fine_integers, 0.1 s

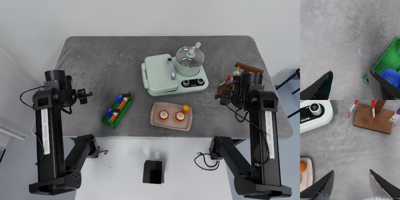R 183 -335 217, 49 -10 -86, -20 -98 0, 46. L 181 341 221, 49 11 -86, 23 -97 1, 46. Camera -177 5 860, 49 2 -87, 2 -100 -1
18290,-33478,21679,29690,-3029,8007,4604,18059,34116,22052,-29615,-3459,-7993,4616

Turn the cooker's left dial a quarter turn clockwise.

done
